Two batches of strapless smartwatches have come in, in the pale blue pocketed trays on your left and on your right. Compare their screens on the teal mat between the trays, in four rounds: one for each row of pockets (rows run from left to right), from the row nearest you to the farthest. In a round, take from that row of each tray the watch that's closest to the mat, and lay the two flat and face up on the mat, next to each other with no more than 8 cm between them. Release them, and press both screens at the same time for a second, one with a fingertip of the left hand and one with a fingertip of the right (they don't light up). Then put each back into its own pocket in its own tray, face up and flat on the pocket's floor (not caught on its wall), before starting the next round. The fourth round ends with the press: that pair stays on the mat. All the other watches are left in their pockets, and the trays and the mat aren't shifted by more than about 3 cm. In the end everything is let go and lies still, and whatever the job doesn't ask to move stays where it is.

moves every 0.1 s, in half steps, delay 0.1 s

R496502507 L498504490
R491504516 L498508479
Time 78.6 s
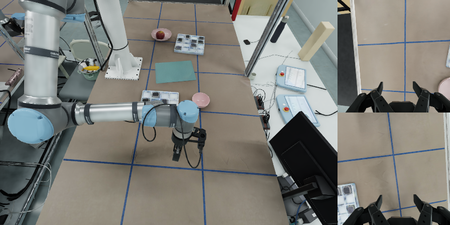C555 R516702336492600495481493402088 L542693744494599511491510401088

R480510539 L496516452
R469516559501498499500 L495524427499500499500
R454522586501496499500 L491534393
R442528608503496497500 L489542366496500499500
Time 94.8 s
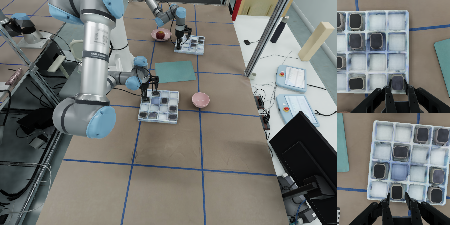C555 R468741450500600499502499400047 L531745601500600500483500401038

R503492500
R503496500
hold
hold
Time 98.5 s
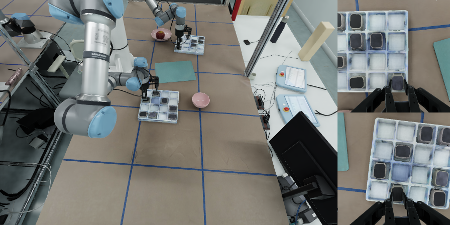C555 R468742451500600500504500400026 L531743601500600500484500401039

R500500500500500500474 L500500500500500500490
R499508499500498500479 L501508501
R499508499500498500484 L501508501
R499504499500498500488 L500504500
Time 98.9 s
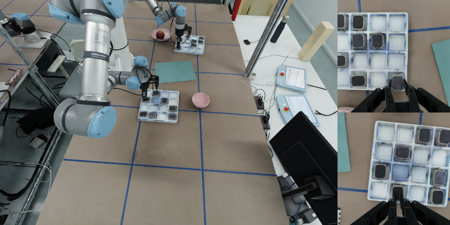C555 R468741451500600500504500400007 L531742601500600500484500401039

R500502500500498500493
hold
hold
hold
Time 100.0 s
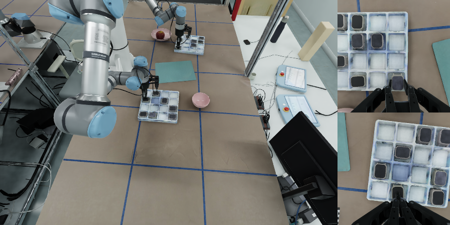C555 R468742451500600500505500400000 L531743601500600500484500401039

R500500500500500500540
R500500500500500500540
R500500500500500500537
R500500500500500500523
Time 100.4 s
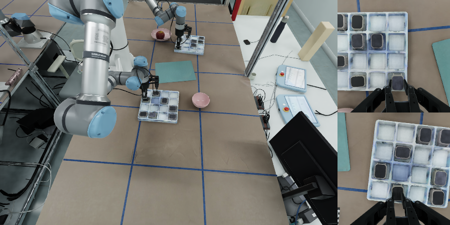C555 R468742451500600500505500400037 L531743601500600500484500401039

R500500500500500500509
R500500500500500500507
hold
hold
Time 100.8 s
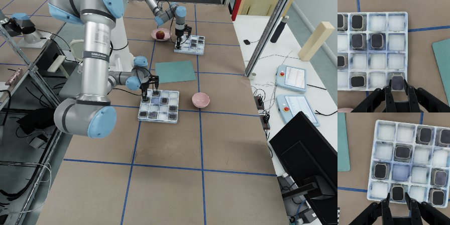C555 R468742451500600500505500400047 L531743601500600500484500401039

hold
R501506499
R501510496
R500516497
R500520497
R500518500
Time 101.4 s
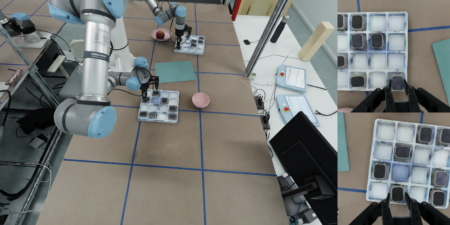C555 R468743451500600499505499400047 L531743601500600500484500401039

R500514500
R500508500
R500506500
hold
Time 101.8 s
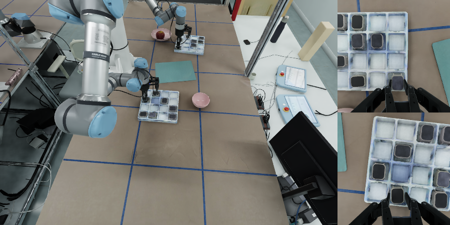C555 R469745451500600500505500400047 L531743601500600500484500401039

hold
hold
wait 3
R500498500500500500460
R500498500500502500460
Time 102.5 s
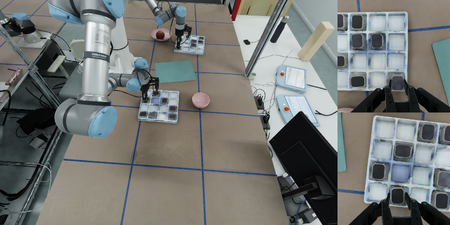C555 R469745451500600500505500400047 L531743601500600500484500401039

R500498500500502500460
hold
R499500499500500500462
R500500500500500500462
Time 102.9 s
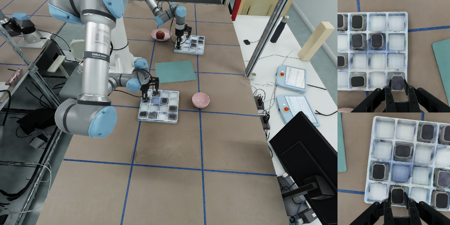C555 R469745451500600500504500400039 L531743601500600500484500401039

R500500500500500500462
R500492500 L500494500
R500484500 L500486500
R504468504500506500490 L498472496500494500490
R510454510500512500490 L500460492500488500490
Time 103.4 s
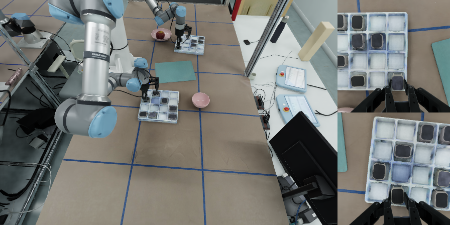C555 R468744451500600500504500400039 L530742600500600500484500401039

R528446532500534500490 L498452473500466500490
R544444553500554500490 L496448455500448500490
R570454586500582500490 L495456427500420500490
R591464611500604500490 L492466407500398500490
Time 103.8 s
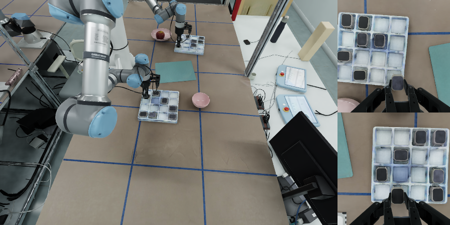C555 R472738455500600499488499401039 L530736597500600500499500400039

R611476635500626500490 L487480383500376500490
R627488653500642500490 L483490366500360500490
R639492670500652500490 L482496353500352500490
R647494680500658500490 L481498345500346500490
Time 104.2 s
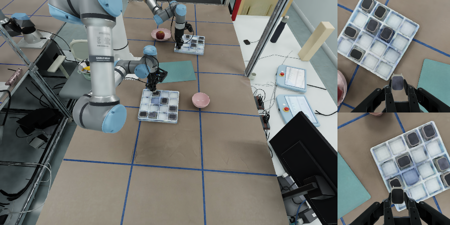C555 R485735471500600500439500420039 L529734583500600500550500413039

R651496684500652500490 L481502342500352500490
R652498685500646500490 L480502341500358500490
R645506678500628500490 L482514348500376500490
R639514670500612500490 L480524355500392500490
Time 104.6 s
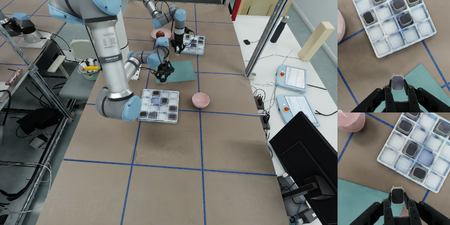C555 R503736493500600500404500472039 L527734564500600500591500458039

R623526649500582500490 L484538372500420500490
R608536633500556500490 L485548387500444500490
R584544601500534500490 L489554413500468500490
R563546576500518500490 L491558434500482500490
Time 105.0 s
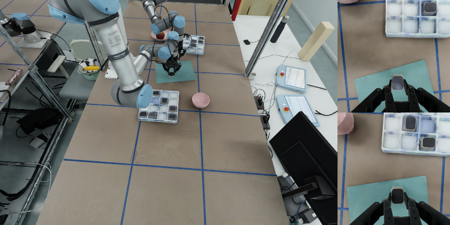C555 R517740511500600500400500504039 L525739549500600500599500489039

R541542547500510500490 L493552458500492500490
R523536528 L496546475
R513524515 L497532486
R509516508 L498520493
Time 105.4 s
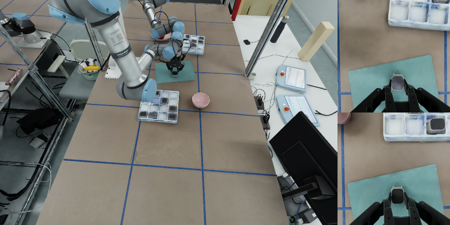C555 R521745516499600499400500508039 L524744544500600500600500492039

R504508504 L498512496
R503504503 L500506497
L500504497
hold
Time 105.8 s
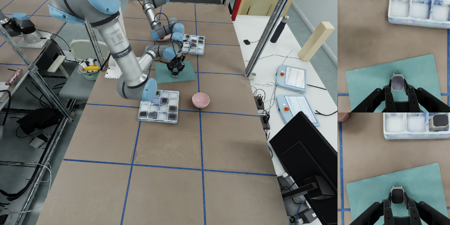C555 R522746517500600499400500509039 L524746544500600500600500492039

hold
hold
hold
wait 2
R500500500500500500514 L499498501500500500514
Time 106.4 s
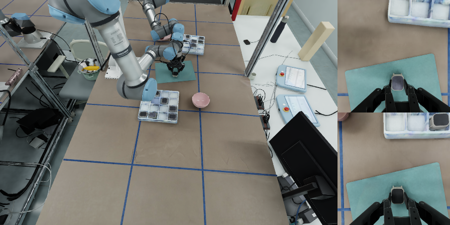C555 R522746517500600500400500509039 L524746544500600500600500492039

R500498500500500500509 L499498501500500500509
R500496500500500500509 L499496501500500500509
R500494500500500500509 L499494501500500500509
R500490500500500500509 L500492503500500500509
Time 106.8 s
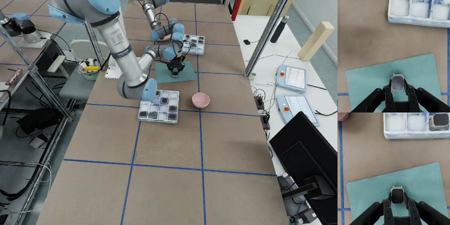C555 R522746517500600499400500509050 L524746543500600500600500492050

R500486500 L500490503
R500486500500500500460 L500488503500500500460
R500486500500500500460 L501488501500500500460
R501490499500500500460 L503492503500500500460
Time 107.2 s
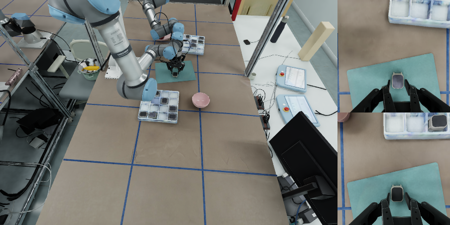C555 R522744517499600499400500509047 L524744543500600500600500492047

R501492499 L503494503
R501494499501500499462 L504496504500500500461
R501496499501500499476 L504498504500500500477
R501498499500500500491 L504500504500500500491
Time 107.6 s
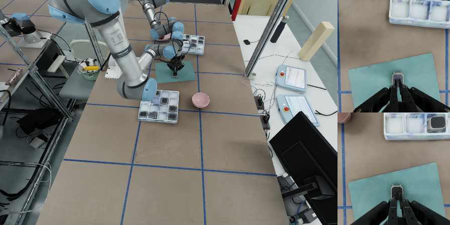C555 R522743517500600500400500508007 L524744543500600500600500492007

R503500497500500500493 L504500504500500500493
hold
hold
hold
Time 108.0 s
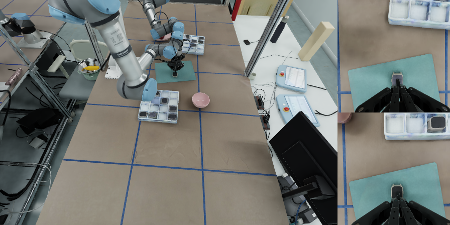C555 R522743517500600500400500508000 L524744544500600500600500492000

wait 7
R499502501 L499502499
R499506501 L499504499
R499510501 L499508499
R499512501 L499510499
R499512501 L499508499
R499510501 L497506497
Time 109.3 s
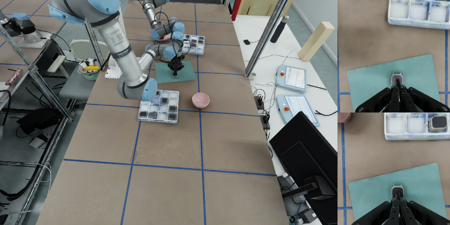C555 R522744517500600500400500508000 L524745544500600500600500492000

R499508501 L499504499
R499506501 L497504497
R499504501
hold
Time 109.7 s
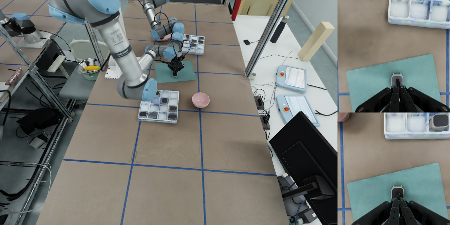C555 R522745517500600500400500508000 L524745544500600500600500492000

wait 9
L501502501
hold
hold
hold
hold
hold
hold
hold
hold
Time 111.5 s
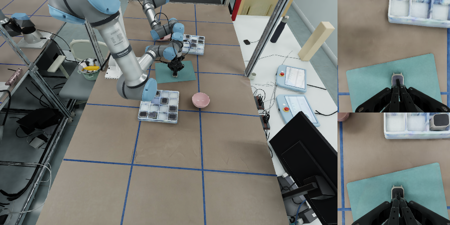C555 R522745517500600500400500509000 L524745543500600499600500492000

hold
hold
hold
hold
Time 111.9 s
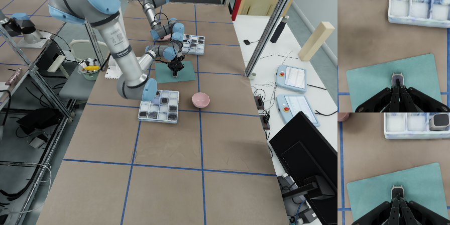C555 R522745517500600500400500509000 L524745543500600499600500492000

hold
hold
hold
R499496501 L501498501
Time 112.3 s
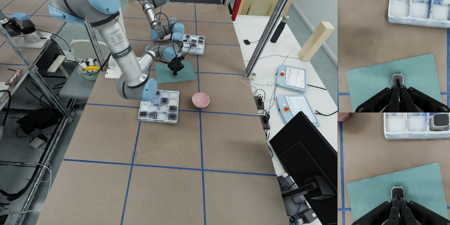C555 R522745517500600500400500509000 L524745543500600499600500492000

R499492501 L501494501
R499490501500500500522 L501492501501500499522
R499490501500500500522 L501492501501500499522
R499490501500500500540 L500492500501500499540
R499492501500500500540 L501494499500500500540
